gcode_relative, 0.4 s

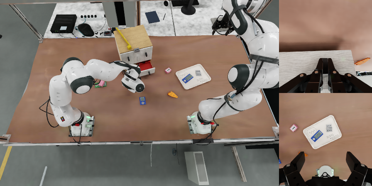R 501 -577 484, -3 0 -100, -10 -100 0, 88. L 395 70 66, 67 20 -72, -26 96 3, 11. Camera -274 -8 1192, 41 1 -91, -1 -100 -2

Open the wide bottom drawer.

T2 G91 G1 X-43.2 Y-11.9 Z0.0 A-0.3 B-0.3 C0.0 S0.0
